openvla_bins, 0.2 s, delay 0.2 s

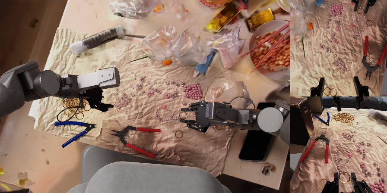R 117 56 1226, -85 -2 52, 13 -98 17, 25. L -106 -7 1190, 56 11 82, 11 97 -20, 63. Camera 1277, 0 -18 -98

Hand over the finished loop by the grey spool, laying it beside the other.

145 143 128 130 127 143 79 119 126 125 128 127 128 233
